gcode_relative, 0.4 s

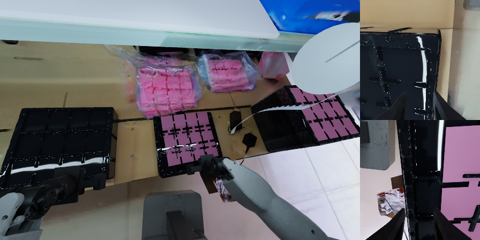R 398 -63 74, 2 -1 -100, 99 11 2, 35. L 373 435 176, 18 1 -98, -98 -5 -18, 33. Base. Camera 389 186 739, 36 -19 -91, -4 -98 19

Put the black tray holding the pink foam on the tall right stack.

T1 G91 G1 X-4.8 Y4.7 Z-1.5 A0.2 B0.4 C0.3 S34.6
T2 G91 G1 X-2.9 Y46.6 Z-3.2 A0.0 B3.1 C0.5 S33.8
